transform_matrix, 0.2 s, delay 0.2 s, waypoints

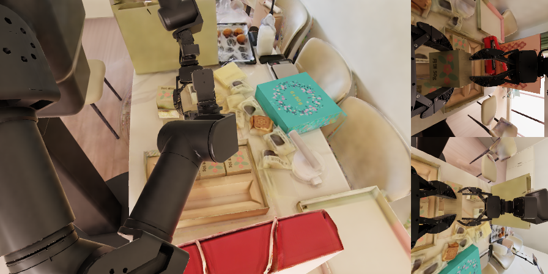R 301 13 247, -4 76 -65, 100 4 -1, 41. L 299 55 200, 2 -78 -62, -100 -3 1, 86. Camera 243 -513 838, 9 59 -80, 99 -15 0
right matrix: -0.019 0.999 -0.038 0.301 0.647 0.041 0.761 0.013 0.762 -0.010 -0.647 0.247; gripper: 0.041
left matrix: 0.028 -0.999 0.019 0.299 -0.621 -0.032 -0.783 0.055 0.783 0.010 -0.621 0.200; gripper: 0.086

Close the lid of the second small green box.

right matrix: -0.018 0.999 -0.038 0.302 0.646 0.041 0.762 0.015 0.763 -0.011 -0.646 0.241; gripper: 0.040
left matrix: 0.026 -0.999 0.021 0.300 -0.619 -0.032 -0.785 0.056 0.785 0.007 -0.619 0.200; gripper: 0.081
